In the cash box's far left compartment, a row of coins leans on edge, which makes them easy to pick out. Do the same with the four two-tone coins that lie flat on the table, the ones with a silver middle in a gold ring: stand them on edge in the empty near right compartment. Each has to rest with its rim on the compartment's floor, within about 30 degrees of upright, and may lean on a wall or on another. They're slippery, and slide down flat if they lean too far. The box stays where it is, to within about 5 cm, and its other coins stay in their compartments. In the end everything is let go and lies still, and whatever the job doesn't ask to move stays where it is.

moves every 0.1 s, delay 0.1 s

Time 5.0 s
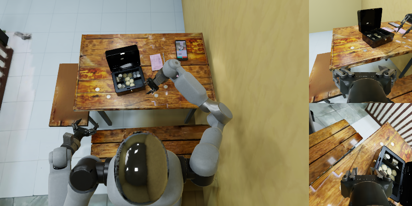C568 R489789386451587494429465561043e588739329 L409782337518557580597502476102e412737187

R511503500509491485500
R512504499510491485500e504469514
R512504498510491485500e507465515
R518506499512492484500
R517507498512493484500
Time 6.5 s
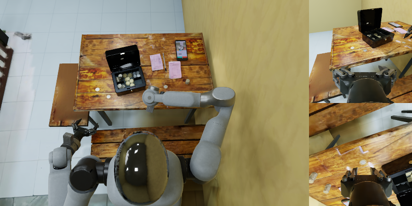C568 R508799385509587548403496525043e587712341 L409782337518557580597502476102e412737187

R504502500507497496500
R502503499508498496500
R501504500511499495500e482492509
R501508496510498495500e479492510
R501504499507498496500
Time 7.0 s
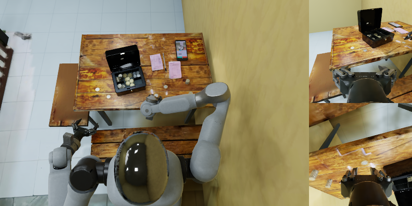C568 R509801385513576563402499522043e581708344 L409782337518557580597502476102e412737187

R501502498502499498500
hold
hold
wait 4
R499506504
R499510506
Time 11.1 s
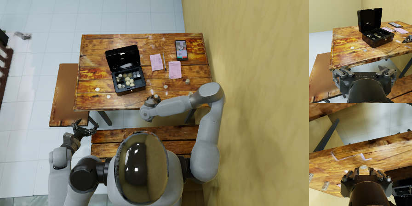C568 R508807386514577562403499523031e578710345 L409782337518557580597502476102e412737187

R496472508491509511490
R494471508490510512490
R492472511490511512490
R491475513490511512490e507485499
R489477514490511512490e503483500
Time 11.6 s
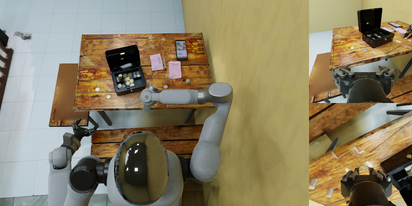C568 R504796387507591541410488541031e584707343 L409782337518557580597502476102e412737187

R490477517491511511490
R488481517491512512490
R487483516490512512490
R486487515489511512490e495493503
R485488516489511512490e493491504
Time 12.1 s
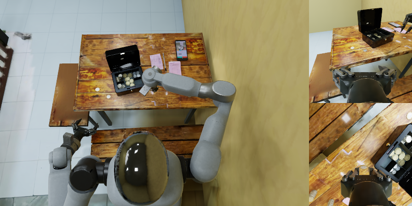C568 R496789391493598521423481561031e583705343 L409782337518557580597502476102e412737187

R486488519490511511490
R484490518490512511490
R483494516489512511490
R483496515488511511490e487503505
R483497516488511512490e486502505
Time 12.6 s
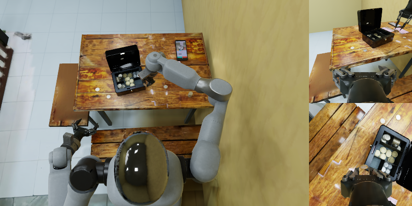C568 R487785397475597502441483579031e578706345 L409782337518557580597502476102e412737187

R485497518490511511490
R484499517489512511490
R484502514489511511490
R491502510494507507490
R493502509494506506490
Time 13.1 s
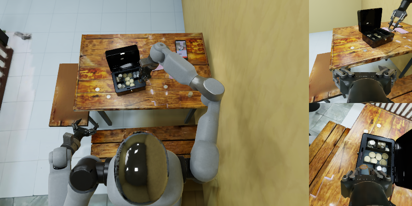C568 R480785404458590491458489590031e572710346 L409782337518557580597502476102e412737187

R489501508493506507490e489500503
R492503508493507506490e490500503
R499503508497504503490
R497501506497503503490
R495502504496504504490
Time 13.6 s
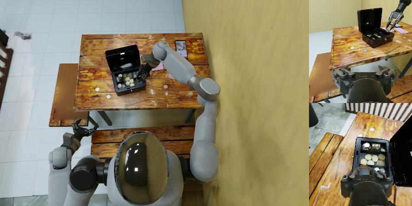C568 R475786406449585486466495594031e568712347 L409782337518557580597502476102e412737187

R495502504496504504490
R496502505496504504490
R495502504496504504490e494499501
R496502504496503504490e494498502
R501502505
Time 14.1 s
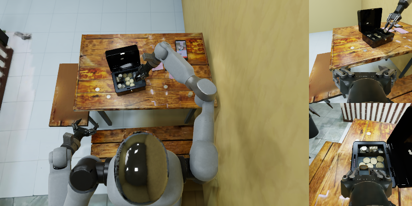C568 R473787407442579483472501596031e565714347 L409782337518557580597502476102e412737187

R501498504
R500498501
R500498501
R500498501
R500498501
R500498501
R500498501
R500498501
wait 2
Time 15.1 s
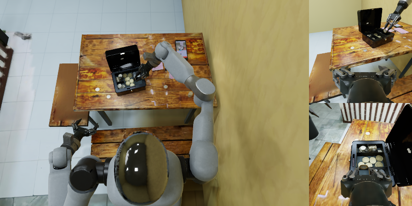C568 R473787408442579483473501596031e564714347 L409782337518557580597502476102e412737187

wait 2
R500508499
R500515499
R500519498500499500490
R500514498
R500511499
R500510500
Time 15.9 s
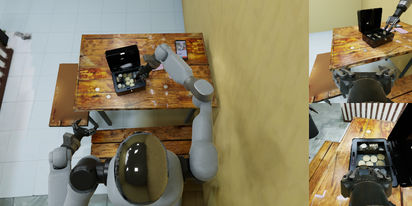C568 R472792408442579483471500596031e563716347 L409782337518557580597502476102e412737187

R500511499
R500510499
R500507499
R500507499e497497501
R499508500e497497501
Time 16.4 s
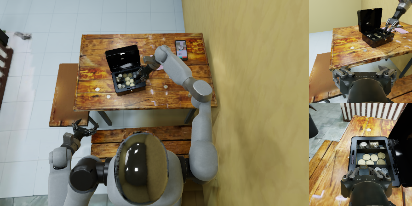C568 R472796407441579482472500596031e561717347 L409782337518557580597502476102e412737187

R501508501
R500504501
R500502500
hold
R501502500
R501502500
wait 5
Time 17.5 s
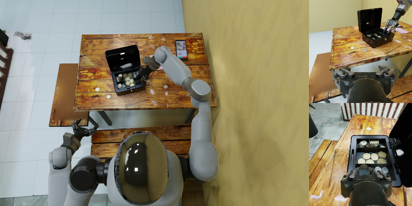C568 R472797408442579482472500596031e561716347 L409782337518557580597502476102e412737187

hold
hold
hold
R500500500500500500514
R500500500500500500505
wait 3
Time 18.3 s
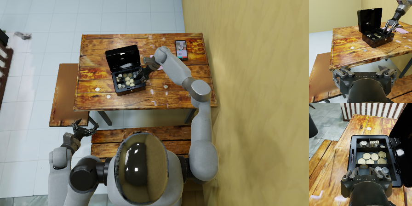C568 R472797408442579482472500596036e561716347 L409782337518557580597502476102e412737187

hold
R501497500
R502493500
R504485501
R506477503
R509475503505496494500
R511477502510493489500
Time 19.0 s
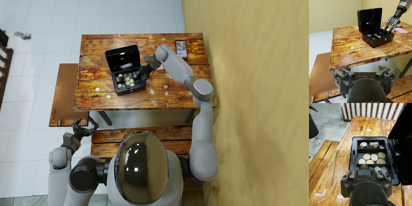C568 R476791408447583484469498595036e564710347 L409782337518557580597502476102e412737187

R512477499512490487507
R516481497511490487507
R520485496511491486505
R522487495512491486500
R523489493512490487500
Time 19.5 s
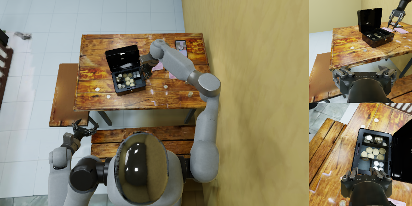C568 R484784408468595495454489588041e569699348 L409782337518557580597502476102e412737187

R525492492511490487500
R527495492511490486500
R527497492511490486500
R527499491511491487500
R528502491511491487500
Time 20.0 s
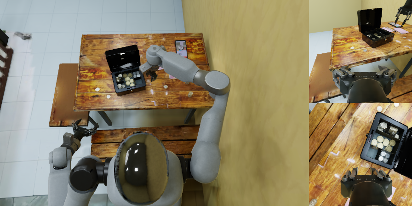C568 R499783405491599513437485576041e576688346 L409782337518557580597502476102e412737187

R528505491511490486500
R527506492511490486500
R526509492510491487500
R525511492510491487500
R523515493511491486500
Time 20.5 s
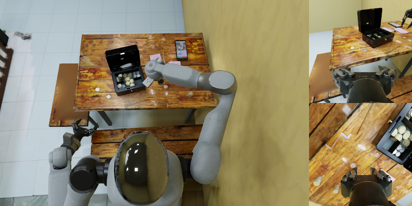C568 R513787403511594533423487562041e578682344 L409782337518557580597502476102e412737187

R521517494511491486500
R516519495509491487500
R511517497508492489500
R508514498506494491500e494512504
R505514497504495493500e497516503
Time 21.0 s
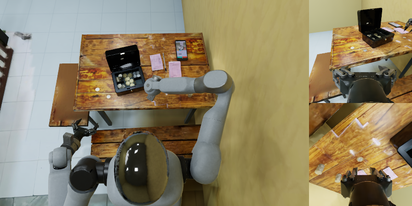C568 R521794403524582552413495549041e574682346 L409782337518557580597502476102e412737187

R502513497503497496500
R502509498503497496500
R501507499503497496500
R501507499502498497500e500514501
R501507499502498497500e503517501
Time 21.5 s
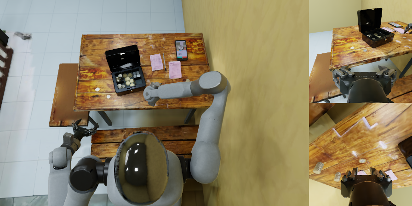C568 R523799404527577559410498543041e572687347 L409782337518557580597502476102e412737187

R501508498501499498500
R501506500502499498500
R501503501
R501502499e502505500
Re503504499
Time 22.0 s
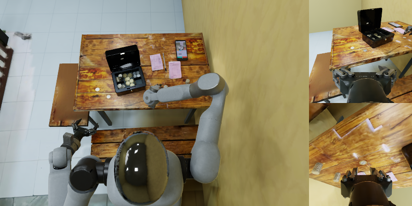C568 R523801404528574561409500542041e572691347 L409782337518557580597502476102e412737187

hold
hold
hold
R502508503 L503498508500505506460
R505516505 L507496516500511513460
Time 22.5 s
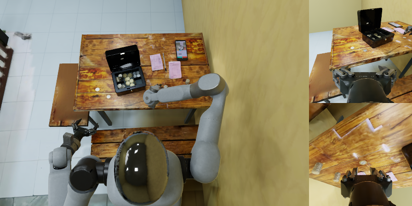C568 R523802404528574561409499542041e573693347 L409783338518558579596505474094e407736189

R506517504 L509494519501514515460e451489522
R504513502e507520498 L510495518500513515468e450484524
R501509502e508519497 L509498516500513515480
R501509499 L510497515500514515490
R500503500500500500496 L508498515500513515500
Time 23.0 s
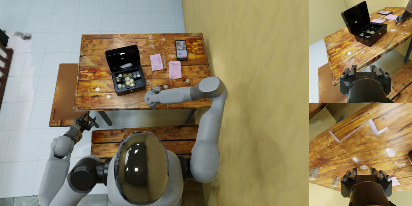C568 R524808405528574561409500542041e574700347 L413781347520564574582531452043e386730201

L508499515500513515500e460478534
R500501500499500500460e505509498 L508499514500513515500e461474536
R500501500499500500461e506510497 L507500513500513515500
R501502499500501500471 L506501512500513515500
R501502499500501500471 L505502512499513515500
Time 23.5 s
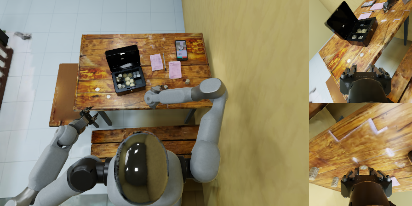C568 R525808405528574561409500542030e576702346 L417780354519569570557550435043e368720219

R500502499500500500471 L505502512499513515500
L505502512500513515500
R500497498e505504498 L505502511500512515500
R500492498e507502498 L505503510500512515500e485472541
R498485499496503505490 L505504510500513515500e488472541
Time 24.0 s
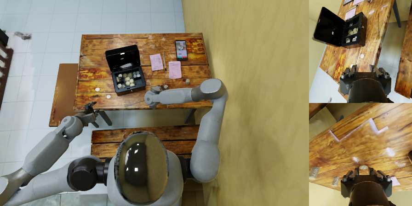C568 R525807405528574560409500542030e578702345 L420781360515574565525561425043e358708238

R496478500492506510490 L504503511500513516500
R493471505491509513490 L503504510499513516500
R490470505491509514490 L504504510499513515500
R486473507491509514490 L503504511500512515500
R485475507490510514490 L503504511500512515500
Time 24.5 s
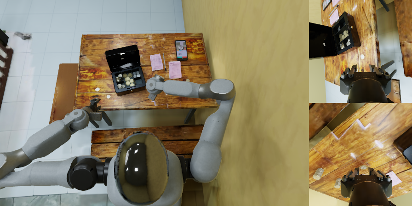C568 R520797404518589541417491555030e584699343 L422782366508578562488563423043e354696259

R482478506490510514490e499489501 L503506509499513515500
R480479507490510514490e496488502 L503507509499513515500
R478481509491509513490 L503507509500513515500
R475483508490509514490 L503507509500513516500
R473488506489509514490 L503509509499512516500
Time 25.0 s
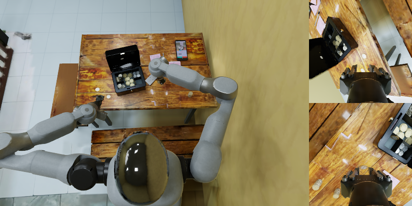C568 R509787404500598520430486570030e583697344 L424785371501579561454554430043e357687277

R472491506489510513490 L503509510500512515500
R471493505489510513490e485502506 L501509509500512515500
R470494506490509514490e485502505 L501511508499513515500
R472496508490509513490 L502511509499513516500e515495530
R471498507489510513490 L500512509499512516500e515499529
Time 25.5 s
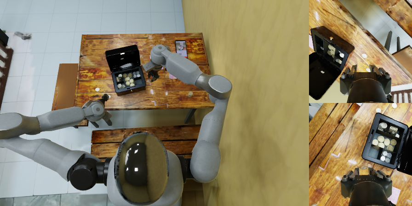C568 R494784406477597501446486583030e577701346 L425789376492579561426537444043e364680295

R471501504489510514490 L502513509500512515500
R472502505489509513490 L501513510500512514500
R483502504493506508490 L499510504499507509500
R485503503494505507490e491503502 L498509504500506508500e505508510
R483502502494506508490e491503502 L498511505500508510500e505511511
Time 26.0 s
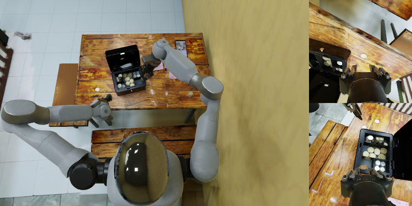C568 R482784406458590489460493591030e570708347 L426794380487576563411519459043e371679307

R487504504495505507490 L499512504499507509500
R490502502496503505490 L500506504500504505500
R492503501496503504490 L499507503500504505500
R490502501496503505490 L498509502500504505500e501510504
R492503501496503504490 L498508502499504505500e499513501
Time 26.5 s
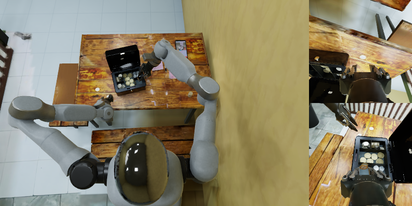C568 R477786408448584485467496594030e567710347 L426798382485575564405508468043e373682312

R493503501497503503490 L498507502499503504500
R492502501497502504490e496499501 L499505504500503504500
R492502500497502504490e496499501 L499506502500503504500
R496503502498503502490 L498507501500503504500e501510502
R496500502 L498505501500502503500e497511499
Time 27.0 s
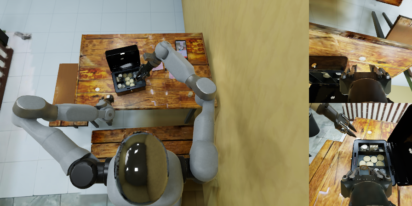C568 R474787408443580483471500596030e565712347 L426801383483574565403501474043e374685313

R498501500 L499502500
R498499500
R498499500
R498499500
R498499500
R498499500
R498499500
hold
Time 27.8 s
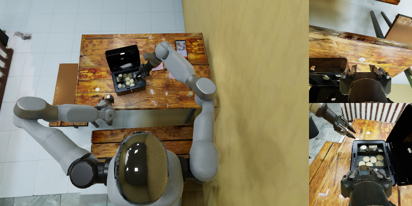C568 R473787408442580483472500596030e565712347 L426801383483574565403500474043e374687313

hold
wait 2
R500508500
R499514500
R500517499
R501514499
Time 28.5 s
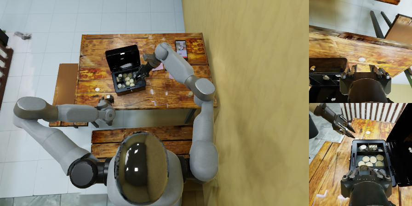C568 R473791408442580483472500596030e564714347 L426801383483574565403500474043e374687313

R501511499
R500510499
R500509499
R501507499
R501506500
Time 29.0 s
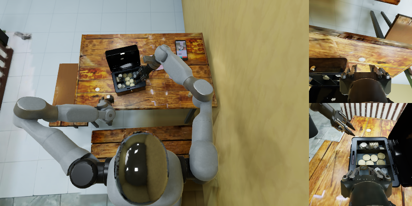C568 R472794408442580483472500596030e562716347 L426801383483574565403500474043e374687313

R500507500
R500508499
R501506499
R501503499e499496501
R501502500
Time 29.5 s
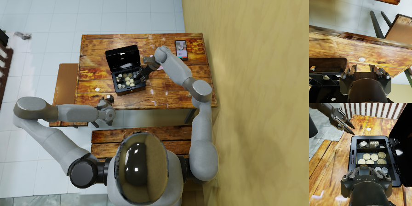C568 R472797407442579483472501596030e562716347 L426801383483574565403500474043e374687313

R502501500
hold
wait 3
R501500501500500500514 L500510502
R501500501500500500505 L501519504
L501518503
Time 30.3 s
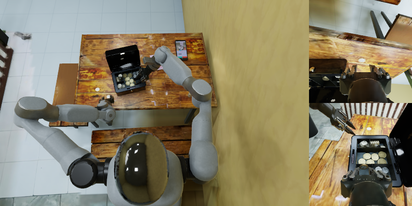C568 R472797408442580483472500596036e562716347 L426805383483574565403500474043e374688314

L501512502
R501496500 L501508502
R502493500 L502506501
R505485501 L501503501e498506499
R508480502 L501502499e497506498
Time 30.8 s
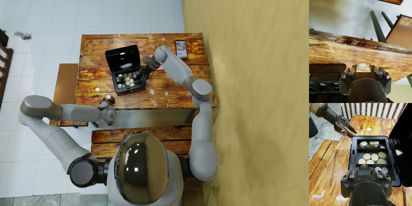C568 R473794407442580482472501596035e563713347 L426809385483574565403500475043e376691317

R513473504502497497500 L500502498
R518470503503494493500 L500502498
R519469504504494492500 L499502498
R524474504503495492500 L499502498
R529479503503495492500e506474501 L500502498
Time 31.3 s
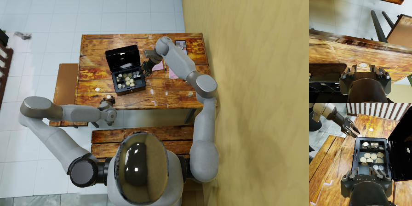C568 R482780408452586481464500593035e565704348 L426809385483574565403500474043e376692316

R529481504503495493500 L500502498
R520488502502497496500 L500502498
R516492501501498497500 L500502498
R517494500501498497500 L499502498
R516492502501498497500 L499502498
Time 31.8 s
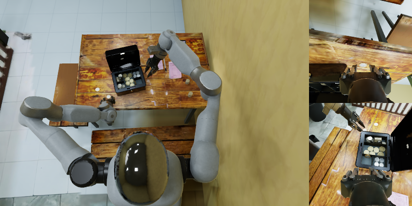C568 R492774410460590482458500591035e568696348 L426809385483574565403500474043e376692316

R514494501e503486499 L500502498
R510496501501499498500e502486499 L500502498
R512498502501499497500 L499502498
R508498501 L499502498
R507498501501500499500 L500502498
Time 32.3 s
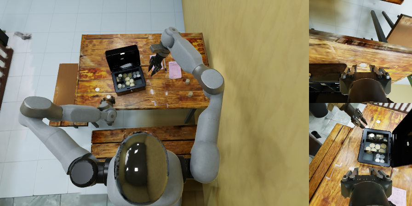C568 R497772410463591481456501590035e569691348 L426809385483574565403500474043e376692316

R508497501 L500502498
R507497501501499499500e500489499 L499502498
R506499501e497488500 L499502498
R505500501 L500502498
L500502498
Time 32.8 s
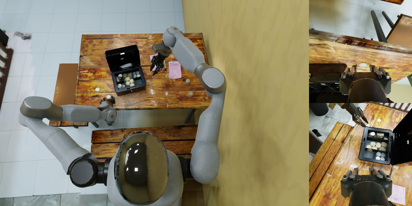C568 R500771410465592482456500590035e570688347 L426809385483574565403500474043e376692316

L499502498
L499502498
L500502498
L500502498
L500502498
L499502498
L499502498
L500502498
L500502498
L499502498
L499502498
L500503498
L500504498
L499504498
L499504498
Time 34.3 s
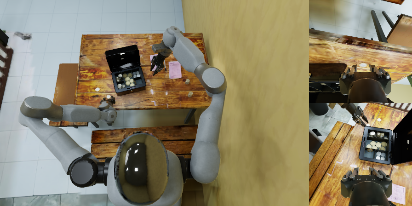C568 R500771410465592482455500589035e570688347 L426809385483574566403501474043e376692316

L499504498
L499504497
L499504497
L499504497
L499504497
L499504497
L499504497
L499504497
L499504497
L499504497
L499504497
L499504497499500500460
L499504497499500500460
L497504497499499501468
L497504497499499501471
